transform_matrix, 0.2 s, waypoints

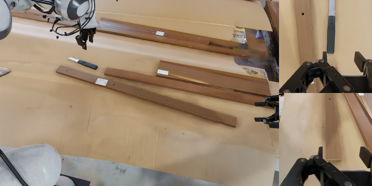R 457 -367 128, 11 80 -59, 99 -13 0, 71. L 657 439 164, 4 19 -98, 98 -19 0, 55. Camera 0 22 765, 57 12 -82, 22 -98 0
right matrix: 0.073 0.991 0.108 0.457 0.582 -0.130 0.802 -0.367 0.810 0.005 -0.587 0.128; gripper: 0.071
left matrix: 0.191 0.981 0.036 0.657 0.962 -0.195 0.189 0.439 0.193 -0.001 -0.981 0.164; gripper: 0.055

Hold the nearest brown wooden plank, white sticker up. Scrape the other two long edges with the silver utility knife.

right matrix: 0.076 0.992 0.101 0.456 0.582 -0.126 0.803 -0.365 0.810 -0.002 -0.587 0.134
left matrix: 0.194 0.981 0.031 0.648 0.965 -0.196 0.173 0.438 0.176 -0.004 -0.984 0.165; gripper: 0.054
